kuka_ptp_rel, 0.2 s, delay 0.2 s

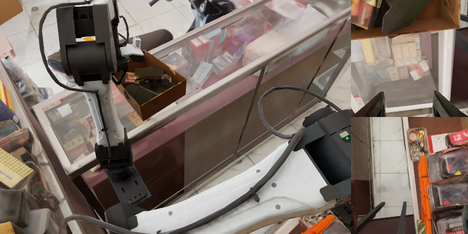R joints -12 77 98 -83 -5 -11, 276 -194 511, 48 -1 -88, 0 -100 1, 98. L joints 65 103 75 -67 -3 68, 121 429 280, -8 -5 -100, -6 -100 5, 47. Camera -33 -198 957, 29 48 -83, 85 -52 0

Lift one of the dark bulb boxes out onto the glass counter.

L: PTP_REL {A1 -3.94, A2 5.41, A3 4.58, A4 0.44, A5 -0.09, A6 0.97}
L: GRIP(86.5)
